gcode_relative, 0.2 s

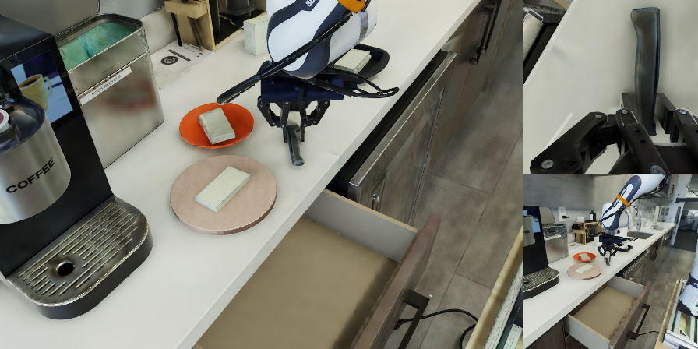R 526 -11 211, 0 -1 -100, 79 61 -1, 29. Camera 108 590 790, 47 -56 -68, -79 -61 -5

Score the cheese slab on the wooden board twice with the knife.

G91 G1 X0.0 Y0.0 Z-0.1 A0.0 B0.0 C0.0 S0.1
